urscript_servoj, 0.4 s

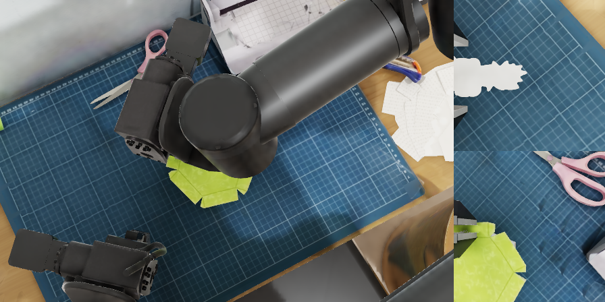R joints -69 -19 100 -106 -163 -49 -75, 359 15 96, 0 0 -100, -75 -67 0, 9. L joints -51 54 -103 -131 140 -43 71, 241 156 37, 0 0 -100, 73 -68 0, 65. Camera 172 37 836, 19 -11 -98, -51 -86 0
servoj([-1.2061, -0.3247, 1.7437, -1.8435, -2.8480, -0.8549, -1.3036]) # right
rq_move(234) # right
servoj([-0.8843, 0.9419, -1.7981, -2.2872, 2.4460, -0.7553, 1.2309]) # left
rq_move(100) # left

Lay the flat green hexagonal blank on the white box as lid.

servoj([-1.1923, -0.3152, 1.7481, -1.8173, -2.8485, -0.8414, -1.2890]) # right
rq_move(255) # right
